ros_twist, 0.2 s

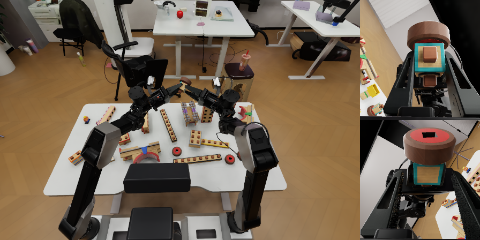R 446 -114 344, 47 86 20, 47 -6 -88, 54. L 460 -82 349, 41 -87 27, -49 4 87, 31. Camera -86 -54 804, 62 -4 -78, -4 -100 1

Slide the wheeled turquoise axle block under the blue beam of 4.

right_twist: {linear: {x: 0.012, y: 0.021, z: 0.005}, angular: {x: 0.00, y: 0.00, z: 0.00}}
right_gripper: {position: 0.053}
left_twist: {linear: {x: 0.000, y: 0.000, z: 0.000}, angular: {x: 0.00, y: 0.00, z: 0.00}}
left_gripper: {position: 0.000}
